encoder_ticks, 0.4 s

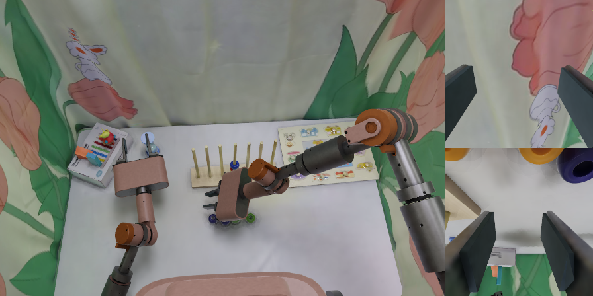R joints 13 103 -47 -88 32 6 -96, 404 48 57, 15 64 -75, -98 20 -3, 33. L joints -86 -88 -62 121 61 -45 -51, 557 253 175, 98 18 0, -18 98 0, 59. Camera -8 -2 1171, 47 0 -88, -4 -100 -2
2192,3223,1509,1051,2412,2118,954,33,1069,1050,1347,3424,2740,1531,1463,59

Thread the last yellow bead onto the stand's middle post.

2254,3240,1411,1067,2454,1942,888,33,1070,1047,1349,3420,2745,1531,1462,60
